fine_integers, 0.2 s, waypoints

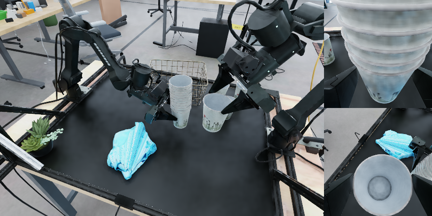R -160 -205 294, -34 58 -74, 86 50 0, 74. L -58 -78 122, -11 -95 -30, -99 11 0, 65. Camera -550 -184 593, 70 24 -67, 32 -95 0
-15982,-20497,29385,-12266,-21341,-4759,7428,-5820,-7844,12228,13327,-14864,9790,6539

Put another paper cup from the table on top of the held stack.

-12877,-19915,34680,-13088,-20920,-5076,7168,-5809,-7846,12234,13331,-14861,9793,6094
